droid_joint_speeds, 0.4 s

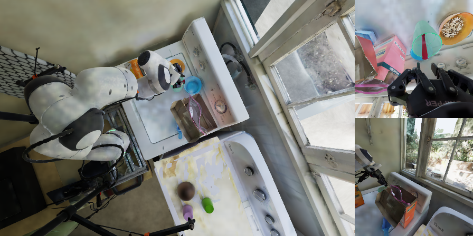R joints 63 11 -42 -141 -59 163 102, 505 181 190, 45 -20 -87, 40 91 0, 40. Camera 358 -79 1171, 3 7 -100, 92 -40 0

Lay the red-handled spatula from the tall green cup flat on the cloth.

[-0.01, 0.22, -0.04, 0.08, -0.04, 0.16, 0.11, 0.55]
